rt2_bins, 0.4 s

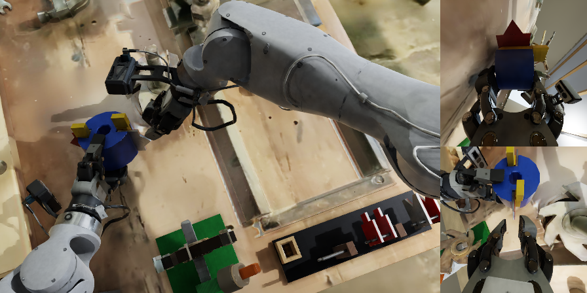R 516 81 93, -9 64 -76, 85 -35 -40, 26. L 512 176 59, 85 -37 -36, 41 5 91, 67. Camera 223 42 798, 30 -9 -95, -29 -96 0

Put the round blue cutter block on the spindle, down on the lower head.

0 147 93 141 135 103 113 219 128 127 135 128 128 128 200
